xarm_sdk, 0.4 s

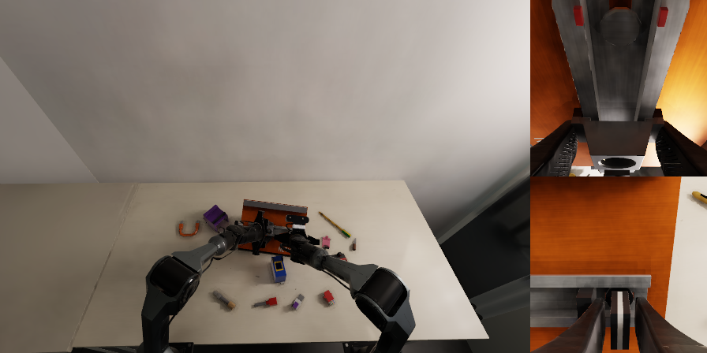R 391 -109 94, 63 -9 -77, -14 -99 0, 23. L 409 -2 90, 47 -58 -67, 76 -12 64, 58. Camera -52 34 926, 67 -2 -74, -1 -100 2
right.set_servo_cartesian([390.7, -109.0, 93.7, 179.7, -39.8, -7.6])
right.set_gripper_position(197)
left.set_servo_cartesian([409.5, -1.9, 90.4, 136.4, 22.6, 61.0])
left.set_gripper_position(492)

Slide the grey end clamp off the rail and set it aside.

right.set_servo_cartesian([390.8, -108.9, 94.0, 179.6, -39.8, -7.6])
right.set_gripper_position(201)
left.set_gripper_position(480)
